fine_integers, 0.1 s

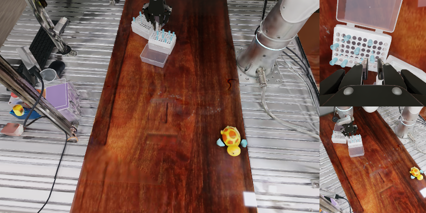R 465 -111 100, 0 0 -100, 100 -9 0, 16. Camera 399 597 691, 4 -45 -89, -100 -7 0
46522,-11071,9984,23203,21144,42,1586

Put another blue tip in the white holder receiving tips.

46209,-11080,8924,23209,21178,-20,1590
